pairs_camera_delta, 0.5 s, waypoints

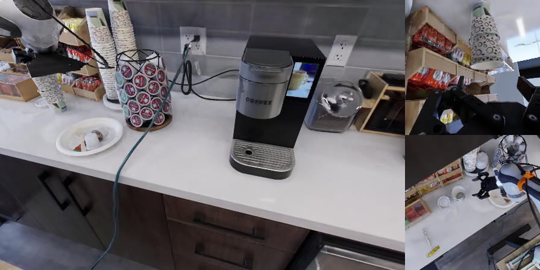R -583 -264 730, -58 10 81, -74 34 -57, 88. Camera 466, 1 -80 -60

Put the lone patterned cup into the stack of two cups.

position x=+2 y=-1 z=+2 rotation rx=-0.2 ry=+0.4 rz=+0.2 grip=-1
